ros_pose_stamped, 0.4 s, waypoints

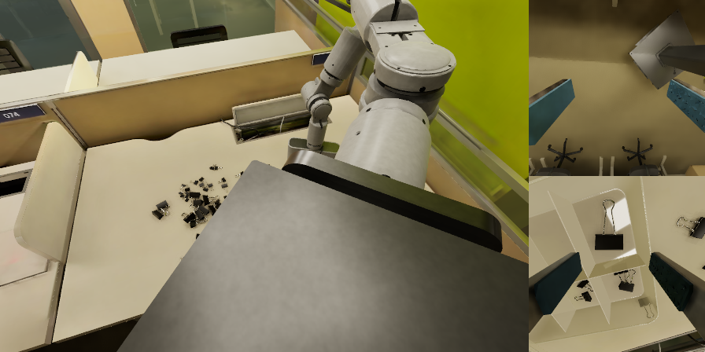R 151 -620 108, 0 0 -100, 96 27 0, 69. L 414 411 400, -4 -5 -100, -66 -74 6, 94. Base. Head -63 52. Camera 28 -58 861, 29 -53 -80, -89 -46 -2
right_pose: {position: {x: 0.1507, y: -0.6203, z: 0.1084}, orientation: {x: -0.605, y: -0.796, z: -0.001, w: 0.001}}
right_gripper: {position: 0.0695}
left_pose: {position: {x: 0.4138, y: 0.4109, z: 0.4001}, orientation: {x: 0.934, y: -0.356, z: -0.008, w: 0.029}}
left_gripper: {position: 0.0940}
base: {forward: 0.0000, left: 0.0000, turn_left: 0.000}
head: {pan: -1.100, tilt: 0.907}

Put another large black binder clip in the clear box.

right_pose: {position: {x: 0.2534, y: -0.5578, z: 0.0863}, orientation: {x: -0.538, y: -0.842, z: 0.031, w: -0.025}}
right_gripper: {position: 0.0692}
left_pose: {position: {x: 0.4138, y: 0.4110, z: 0.4003}, orientation: {x: 0.934, y: -0.356, z: -0.009, w: 0.030}}
base: {forward: 0.0000, left: 0.0000, turn_left: -0.002}
